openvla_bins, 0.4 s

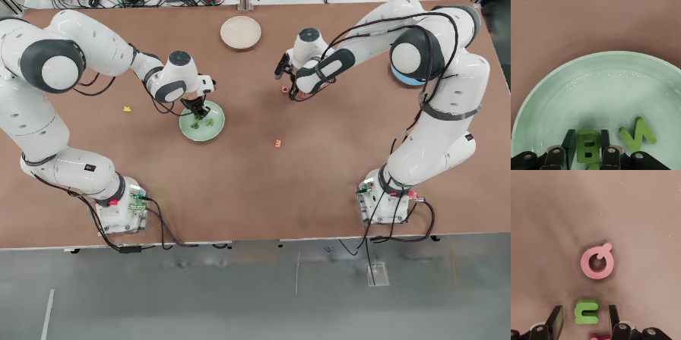R 181 -348 1271, 0 31 95, 41 -87 28, 45. L -249 -241 1227, -1 31 95, 88 45 -14, 24. Camera 1122, 0 -31 -95

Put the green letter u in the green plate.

128 130 133 128 128 128 137 128 128 130 128 128 128 0
